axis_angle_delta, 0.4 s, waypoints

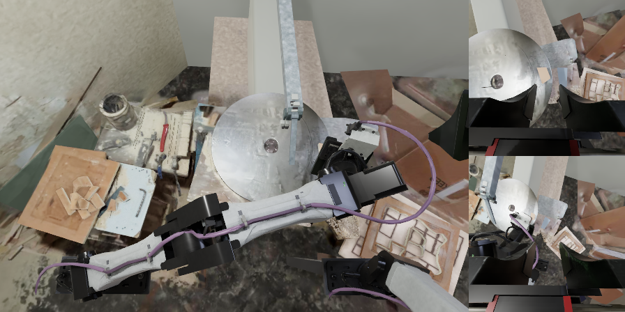R 246 -343 720, 63 17 -75, 26 -97 0, 54. L 274 -234 475, 78 -21 -59, -27 -96 -2, 50. Camera 61 16 1135, 31 -1 -95, 1 -100 1

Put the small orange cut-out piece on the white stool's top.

right position: 0.0 0.0 0.0; rotation: 0.01 0.63 0.78 0.2
left position: 0.4 0.2 0.1; rotation: 0.49 -0.21 0.85 0.7; gripper: 5.1
